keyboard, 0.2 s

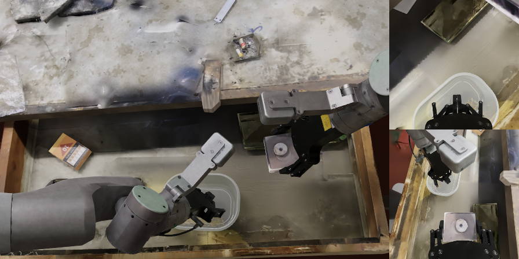R 46 706 246, -60 80 -8, -12 0 99, 65. L -103 815 191, 30 90 33, 73 1 -68, 1. Camera 845, -15 91 38, 99 16 0

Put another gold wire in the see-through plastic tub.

R> x41 L> z10
